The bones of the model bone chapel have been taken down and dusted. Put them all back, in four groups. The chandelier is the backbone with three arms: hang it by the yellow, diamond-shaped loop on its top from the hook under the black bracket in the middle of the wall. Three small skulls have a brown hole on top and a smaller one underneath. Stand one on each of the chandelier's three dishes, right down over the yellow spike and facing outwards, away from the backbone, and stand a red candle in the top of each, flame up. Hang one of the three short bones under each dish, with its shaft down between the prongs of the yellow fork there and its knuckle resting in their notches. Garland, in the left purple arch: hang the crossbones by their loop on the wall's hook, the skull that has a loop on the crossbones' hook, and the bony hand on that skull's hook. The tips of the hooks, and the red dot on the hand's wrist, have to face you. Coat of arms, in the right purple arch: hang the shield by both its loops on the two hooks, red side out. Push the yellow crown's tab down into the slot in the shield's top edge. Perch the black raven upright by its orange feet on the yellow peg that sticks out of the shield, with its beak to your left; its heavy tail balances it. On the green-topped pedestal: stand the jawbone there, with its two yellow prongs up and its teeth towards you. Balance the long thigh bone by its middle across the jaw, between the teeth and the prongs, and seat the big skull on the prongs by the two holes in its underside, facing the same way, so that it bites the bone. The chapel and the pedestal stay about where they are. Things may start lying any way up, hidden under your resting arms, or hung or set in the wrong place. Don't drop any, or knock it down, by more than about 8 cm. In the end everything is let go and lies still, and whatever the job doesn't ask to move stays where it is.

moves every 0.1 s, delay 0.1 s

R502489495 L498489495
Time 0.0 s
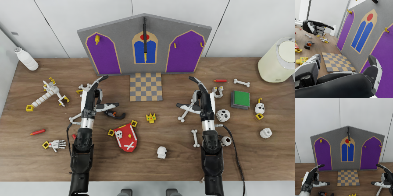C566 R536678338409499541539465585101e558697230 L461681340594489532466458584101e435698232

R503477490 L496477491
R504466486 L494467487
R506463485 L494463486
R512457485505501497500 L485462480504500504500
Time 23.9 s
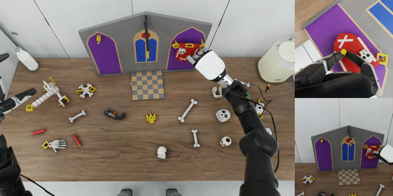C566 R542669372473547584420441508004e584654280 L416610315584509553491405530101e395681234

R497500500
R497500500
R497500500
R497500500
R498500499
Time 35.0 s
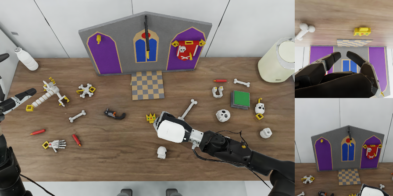C566 R514692316488549587401499487011e604662257 L416610315584509553491405530101e395681234

R472509500500500499540
R473507498499499500527
R478511501500499501510
R484516506500500501506
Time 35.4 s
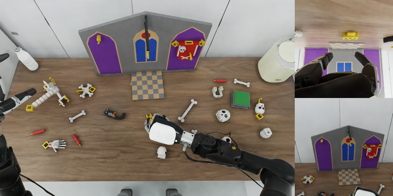C566 R505696315488549586401500486051e599665259 L416610315584509553491405530101e395681234

R488515506
R492513505
R497513507
R499514507
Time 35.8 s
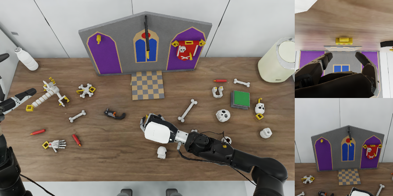C566 R501701317487549586401499485051e595669260 L416610315584509553491405530101e395681234

R500512506e494509495
R500509505e494509494
R500509504
R501507505
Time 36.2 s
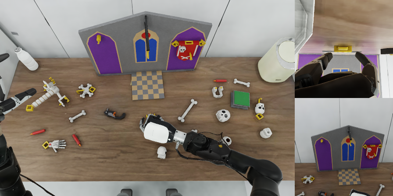C566 R501705318487550586401500485051e593671259 L416610315584509553491405530101e395681234

R501507505
R501507505
R501505505
R501502503
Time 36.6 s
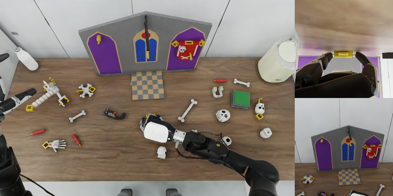C566 R501708319487550586401499485051e591672259 L416610315584509553491405530101e395681234

R501501502
R501501502
R501501502
R502501502
R502501502
R501501502
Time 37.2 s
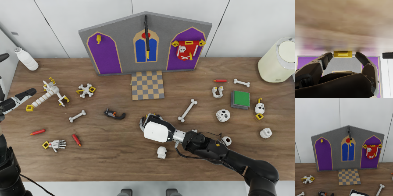C566 R500708319486549586401499485051e591673259 L416610315584509553491405530101e395681234

hold
hold
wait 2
R501500500500500500460
R501500500500500500460
